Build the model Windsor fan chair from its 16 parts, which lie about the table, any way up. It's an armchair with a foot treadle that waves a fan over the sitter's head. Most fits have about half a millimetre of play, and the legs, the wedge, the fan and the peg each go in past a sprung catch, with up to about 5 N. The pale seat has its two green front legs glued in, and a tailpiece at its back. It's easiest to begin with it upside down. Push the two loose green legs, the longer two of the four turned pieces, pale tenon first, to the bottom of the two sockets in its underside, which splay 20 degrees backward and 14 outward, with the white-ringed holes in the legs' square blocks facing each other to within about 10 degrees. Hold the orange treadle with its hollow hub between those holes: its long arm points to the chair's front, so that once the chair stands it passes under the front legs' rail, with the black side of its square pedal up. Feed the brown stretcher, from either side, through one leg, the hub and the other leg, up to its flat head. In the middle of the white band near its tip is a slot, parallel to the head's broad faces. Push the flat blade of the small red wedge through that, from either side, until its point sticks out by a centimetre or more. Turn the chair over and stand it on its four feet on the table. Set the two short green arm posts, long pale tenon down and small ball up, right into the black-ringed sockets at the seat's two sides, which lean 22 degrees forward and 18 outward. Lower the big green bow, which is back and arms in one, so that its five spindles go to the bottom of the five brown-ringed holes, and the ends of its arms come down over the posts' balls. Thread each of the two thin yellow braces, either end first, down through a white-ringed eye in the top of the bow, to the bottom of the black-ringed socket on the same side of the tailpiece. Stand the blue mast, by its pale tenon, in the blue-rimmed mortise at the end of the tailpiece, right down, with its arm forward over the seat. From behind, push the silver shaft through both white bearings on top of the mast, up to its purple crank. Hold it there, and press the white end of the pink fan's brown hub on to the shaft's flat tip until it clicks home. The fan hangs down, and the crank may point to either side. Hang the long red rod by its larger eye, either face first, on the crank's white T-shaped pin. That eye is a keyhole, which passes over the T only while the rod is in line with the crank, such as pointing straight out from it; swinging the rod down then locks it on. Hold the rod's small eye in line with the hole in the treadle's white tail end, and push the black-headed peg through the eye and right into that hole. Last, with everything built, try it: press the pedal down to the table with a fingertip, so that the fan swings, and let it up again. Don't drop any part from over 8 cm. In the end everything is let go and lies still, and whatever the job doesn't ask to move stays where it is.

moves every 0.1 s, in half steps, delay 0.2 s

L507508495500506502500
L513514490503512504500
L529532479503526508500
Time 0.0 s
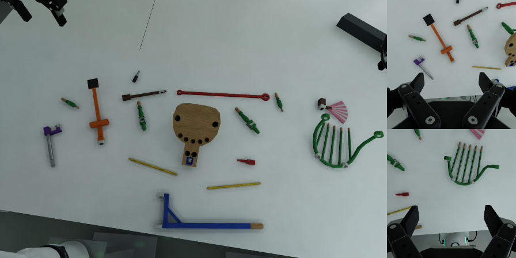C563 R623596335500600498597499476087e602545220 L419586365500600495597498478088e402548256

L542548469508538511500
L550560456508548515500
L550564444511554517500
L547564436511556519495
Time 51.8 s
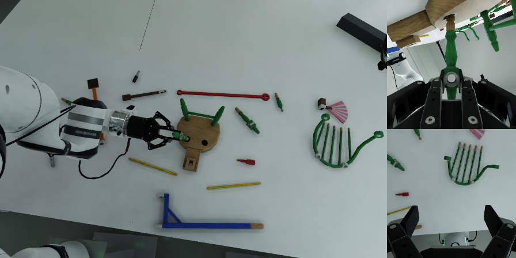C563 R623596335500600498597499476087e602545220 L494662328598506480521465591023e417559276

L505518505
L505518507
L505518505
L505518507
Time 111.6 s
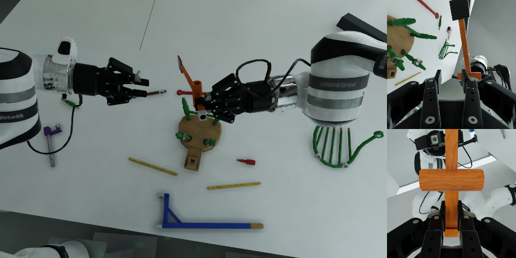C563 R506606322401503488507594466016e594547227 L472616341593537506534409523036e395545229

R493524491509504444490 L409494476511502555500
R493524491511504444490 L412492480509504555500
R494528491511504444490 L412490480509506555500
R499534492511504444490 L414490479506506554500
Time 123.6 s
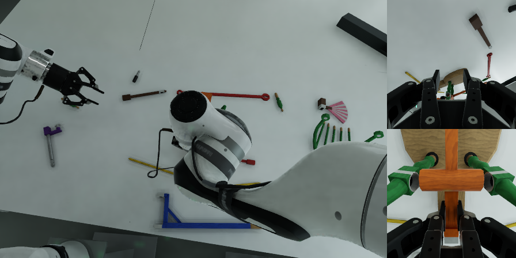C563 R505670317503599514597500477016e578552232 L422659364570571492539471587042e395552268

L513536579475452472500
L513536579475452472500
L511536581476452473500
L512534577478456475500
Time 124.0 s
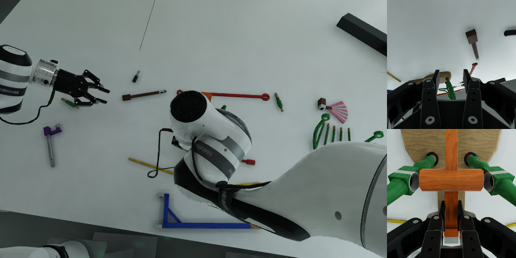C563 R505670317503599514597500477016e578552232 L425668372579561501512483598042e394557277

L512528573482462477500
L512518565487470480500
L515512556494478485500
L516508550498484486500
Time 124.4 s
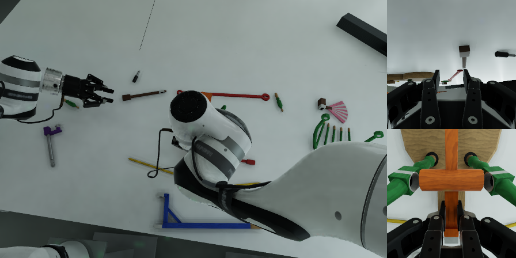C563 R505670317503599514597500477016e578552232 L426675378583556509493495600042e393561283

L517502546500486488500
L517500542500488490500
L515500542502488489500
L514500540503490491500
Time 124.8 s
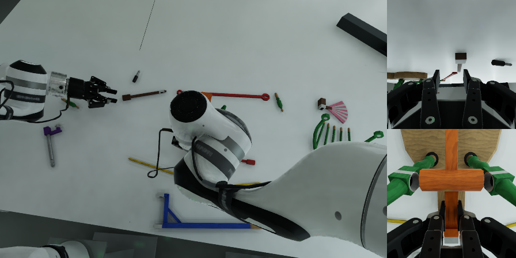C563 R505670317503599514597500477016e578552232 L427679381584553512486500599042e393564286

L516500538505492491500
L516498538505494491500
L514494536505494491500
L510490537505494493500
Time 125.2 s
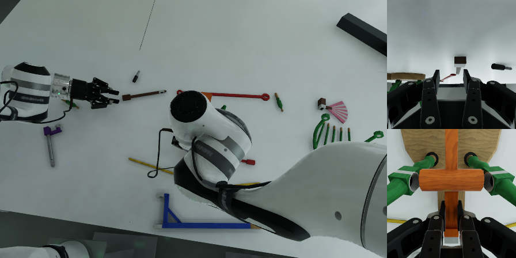C563 R505670317503599514597500477016e578552232 L429681381584553512484502599042e393565288

L508486537507492493500
L506484536507492493500
L506484536507494491500
L507484533507494491500
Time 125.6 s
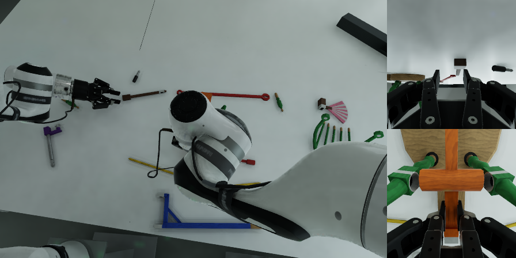C563 R505670317503599514597500477016e578552232 L429683382584553512484502599042e394566289

L504488528505496493500
L503494518503498495500
L498498511
L497498505
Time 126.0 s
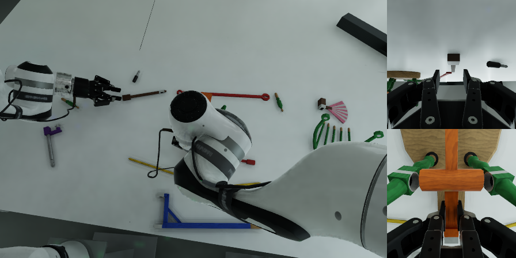C563 R505670317503599514597500477016e578552232 L430681385584551515482501598042e394566289

hold
L499498496
L501496496
L503496495
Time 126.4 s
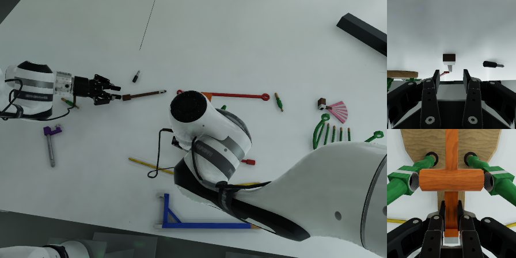C563 R505670317503599514597500477016e578552232 L430681387585550516481501598042e393567290

L503498495
L501498496
hold
hold
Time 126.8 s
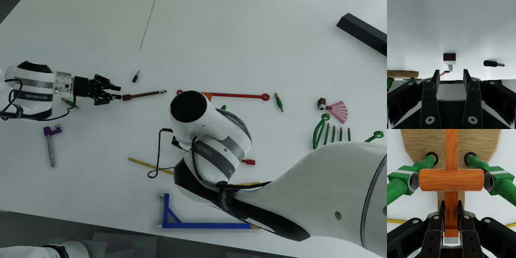C563 R505670317503599514597500477016e578552232 L430681387585550516481500598042e393567290

hold
L504504497
L506508497
L514516498
L518524497
L518526499
L516528499
L514528502
L513526504
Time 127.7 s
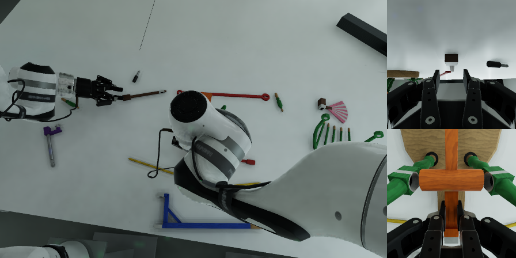C563 R505670317503599514597500477016e578552232 L432682386586549515482500598042e393568290

L509524507
L509522507
L509524509
L507522509
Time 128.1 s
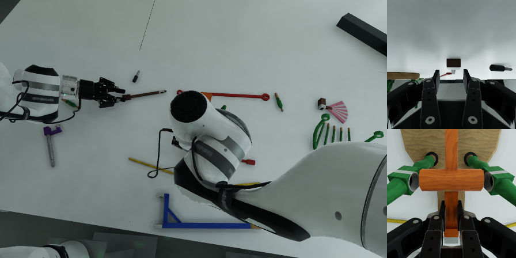C563 R505670317503599514597500477016e578552232 L434684386586549515482501598042e393569292

L507520509
L506516509
L504514510
L502512510
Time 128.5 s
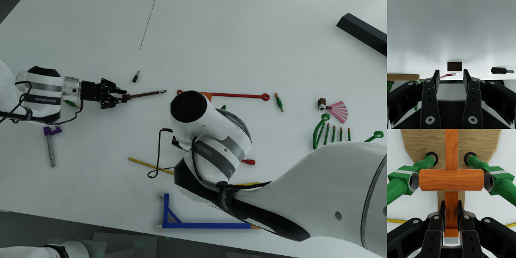C563 R505670317503599514597500477016e578552232 L435686385586549515482501598042e394570292

L502512510
L502510510
L501508508
L501504504
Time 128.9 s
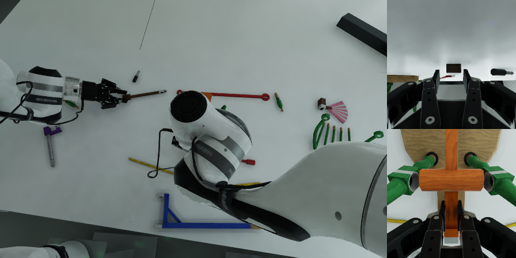C563 R505670317503599514597500477016e578552232 L435687386585550516482501598042e394570293

hold
hold
hold
hold
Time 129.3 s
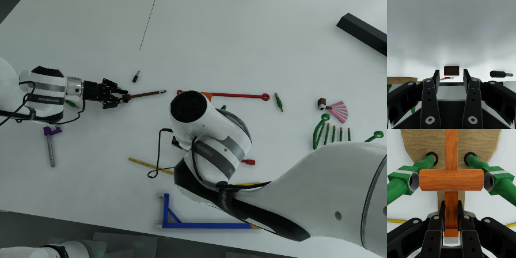C563 R505670317503599514597500477016e578552232 L436688387585550516482500598042e394570293

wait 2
L498498498500498500460
L498498498500498500460
L498498498500500500461
L499498496500500500478
L499498496500500500478
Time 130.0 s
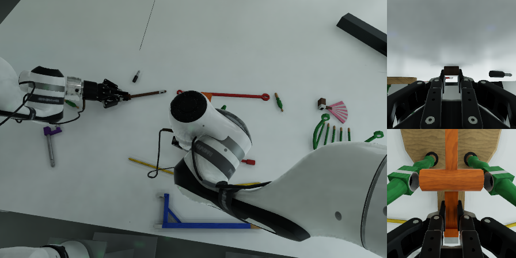C563 R505670317503599514597500477016e578552232 L435687387585550516481500598022e394570293

L499498496500500500478
hold
hold
hold
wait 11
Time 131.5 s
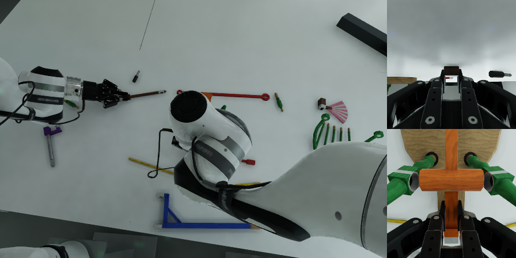C563 R505670317503599514597500477016e578552232 L435687387585550516481500598022e394570293

L502490502
L500482502
L503464493504502499490
L503450483506504499490
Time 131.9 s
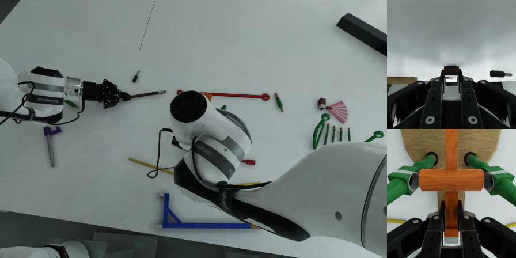C563 R505670317503599514597500477016e578552232 L435687386585550516481500598022e394570292

L507446456516512499490
L509444430526520500490
L506460436520516501490
L505466426524518500490
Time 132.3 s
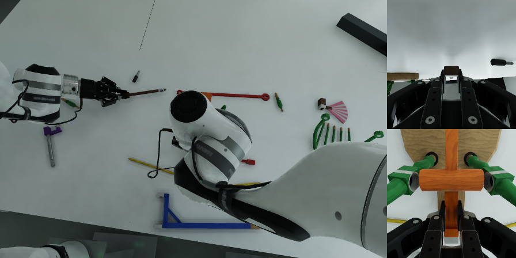C563 R505670317503599514597500477016e578552232 L436681385586549517484495599022e395566289

L506468420528520500490
L505474428526520498490
L506470420530520497490
L505466416534522497490
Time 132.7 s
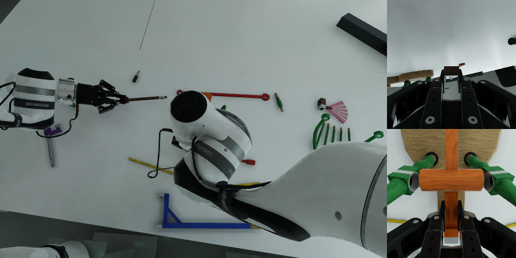C563 R505670317503599514597500477016e578552232 L438677374587548515493481598022e395561282

L505468428530518497490
L504464422532518497490
L506462420534520499490
L505466430530516497490
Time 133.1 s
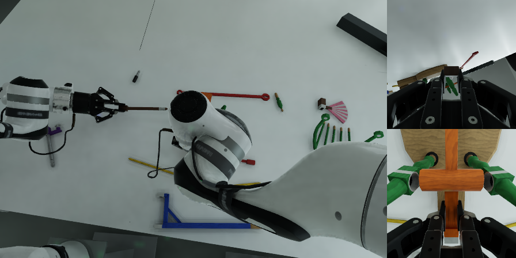C563 R505670317503599514597500477016e578552232 L439674362589545513504466594022e395556275

L505466430528516498490
L506468436528514498490
L505470441526514498490
L503474455520510499490
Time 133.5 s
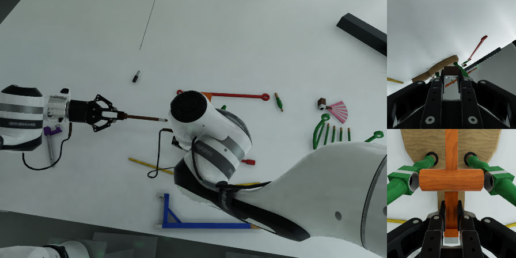C563 R505670317503599514597500477016e578552232 L440670352590542511512452587022e396552268

L507476465516508499490
L508480474512506498490
L511482480510506498490
L514484484510504498490
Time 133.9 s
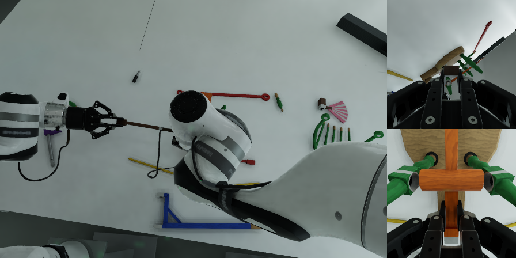C563 R505670317503599514597500477016e578552232 L442668344591541510516443581022e396550262

L514486488508504499490
L513488492506504499490
L517488495
L520490499
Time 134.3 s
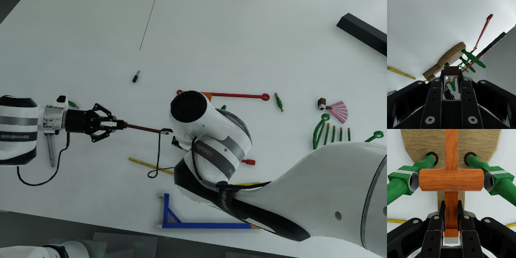C563 R505670317503599514597500477016e578552232 L443667341591540510518440578022e397549259

L520490501
L516492501
L511494502
L507494505
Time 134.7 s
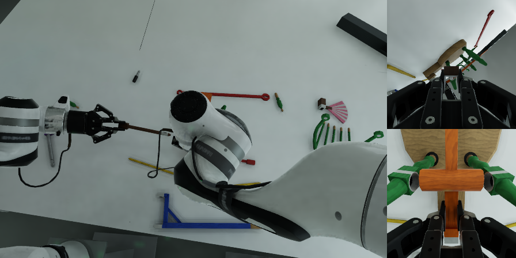C563 R505670317503599514597500477016e578552232 L444666340591539510518439577022e397549258

L505494505
L505494507
L505494507
L505494505
L501496506
L499500506
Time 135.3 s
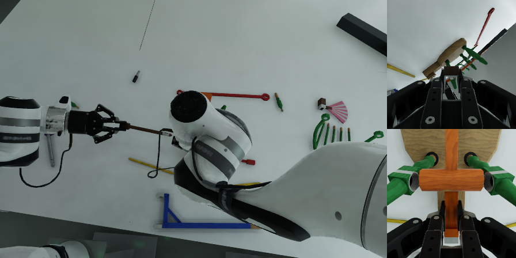C563 R505670317503599514597500477016e578552232 L446665339592539509518439577022e397548258

L497502505
L497502505
L497502505
L498500502
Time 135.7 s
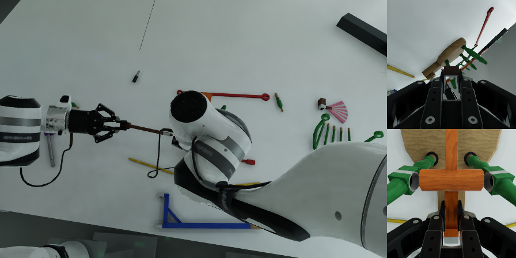C563 R505670317503599514597500477016e578552232 L446665340591539510519438576022e398548257

L498500502
hold
hold
L504500501
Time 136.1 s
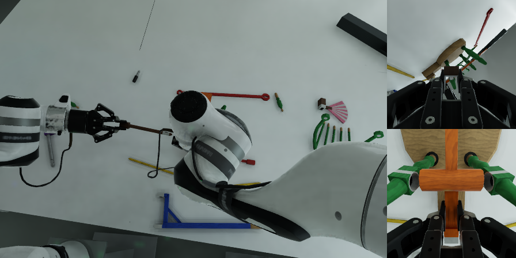C563 R505670317503599514597500477016e578552232 L446665340591540510518438576022e397548257

L506502501
L512502500
L516502499
L514502500
L516502497
L515502496
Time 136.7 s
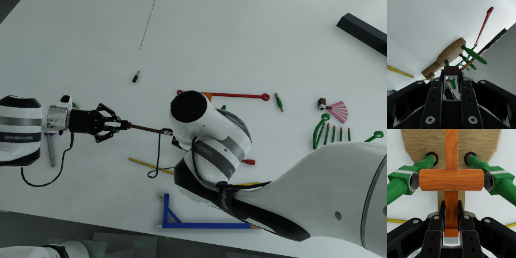C563 R505670317503599514597500477016e578552232 L447665340591539510518438576022e398548257

L515502496
L515504494
L515504494498498500490
L513504492
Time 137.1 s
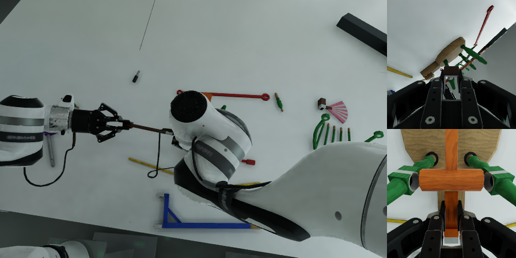C563 R505670317503599514597500477016e578552232 L448665340592539510518438576022e398548257

L513504492
L511504490
L509504491
L507504491
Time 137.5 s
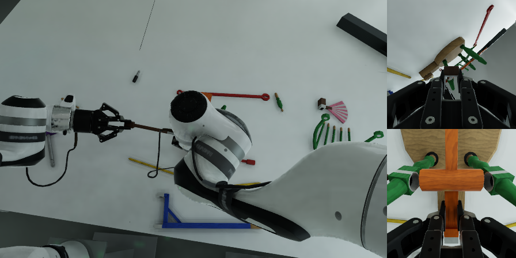C563 R505670317503599514597500477016e578552232 L450665340592539510518438577022e398548257

L505504491
L505504491
L505502491
L501500494
L499498496
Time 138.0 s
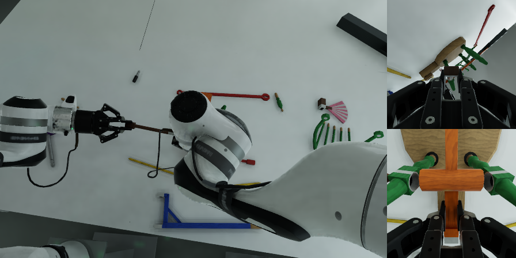C563 R505670317503599514597500477016e578552232 L451665340591539510518439577022e399548257

L496496499
L496494501
L496496501
hold
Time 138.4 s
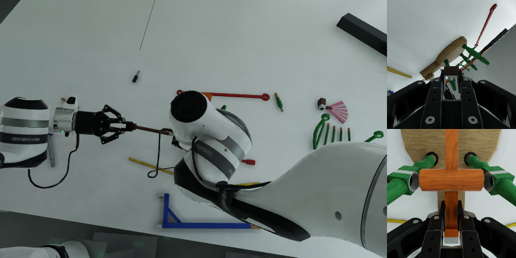C563 R505670317503599514597500477016e578552232 L451666339591539510518439577022e399548257

hold
hold
L504500499
L508500499
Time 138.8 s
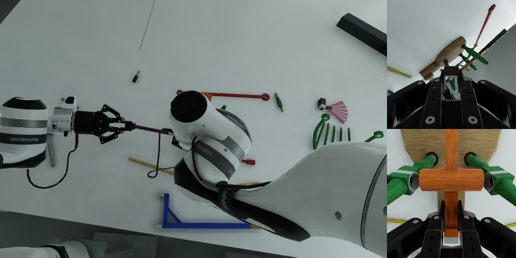C563 R505670317503599514597500477016e578552232 L451665339591539511518439577022e399548256

L514500498
L518500497
L520502497
L520502497
L520502497
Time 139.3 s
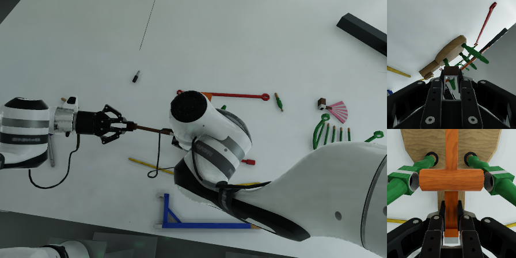C563 R505670317503599514597500477016e578552232 L452665339592539510518439577022e399548256

L521502495
L518500497
L519500495
L522500497
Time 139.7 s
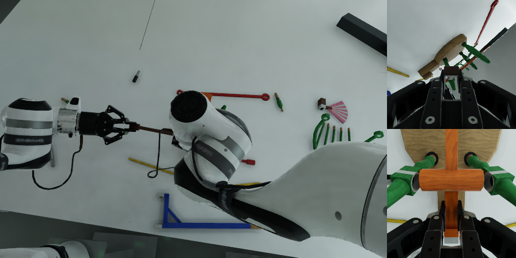C563 R505670317503599514597500477016e578552232 L455665338592539510517439577022e400548256

L524500496
L520502497
L519502495
L519502495
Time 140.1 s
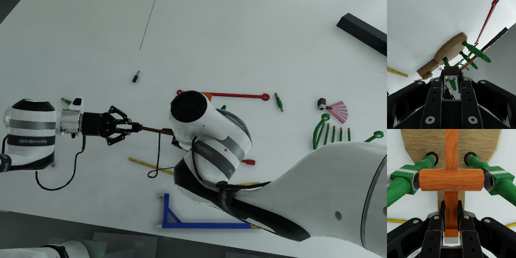C563 R505670317503599514597500477016e578552232 L457665338592539510517439577022e400548256

L522500497
L520500497
L522500497
L522500497
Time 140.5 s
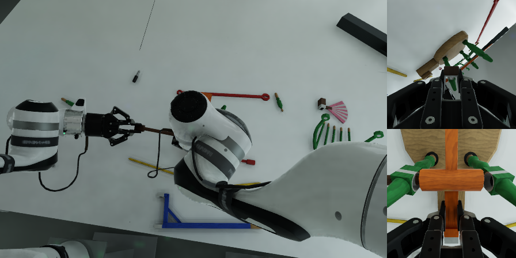C563 R505670317503599514597500477016e578552232 L459665337592539510517439577022e401548255

L523500494
L519500495
L520500497
L522500497
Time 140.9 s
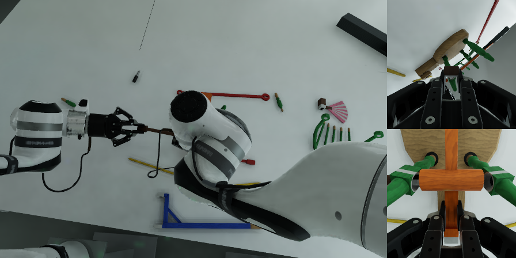C563 R505670317503599514597500477016e578552232 L462665337592539510517439577022e401548255

L524500496
L522500497
L521500495
L522500497
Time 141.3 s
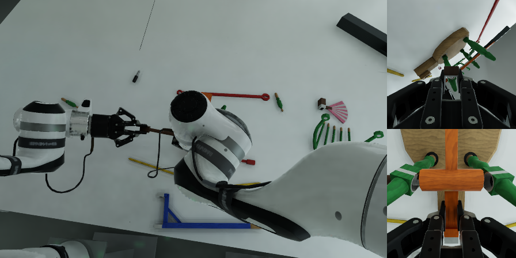C563 R505670317503599514597500477016e578552232 L464665336592539510517439577022e402548255

L521500495
L520500497
L520500497
L522500497
